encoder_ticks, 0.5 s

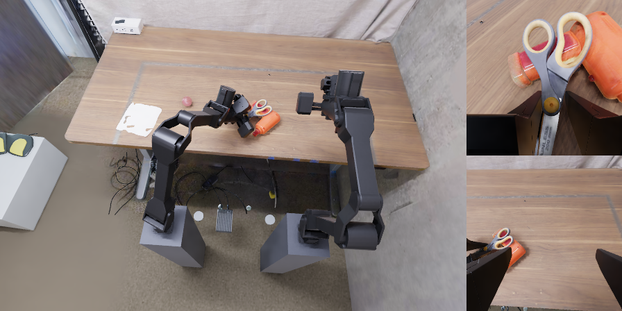R joints 1 70 75 -44 0 1, 353 -246 280, 77 1 -64, 0 -100 -1, 86. L joints -24 120 71 8 20 28, 461 -20 37, 51 -60 -62, -83 -54 -15, 20. Camera -194 10 908, 47 2 -88, 7 -100 2
2058,2842,2896,1544,2051,2059,86,1773,3410,2855,2138,2278,2367,20

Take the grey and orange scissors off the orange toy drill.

2058,2842,2896,1544,2051,2059,86,1773,3358,2896,2049,2279,2367,0
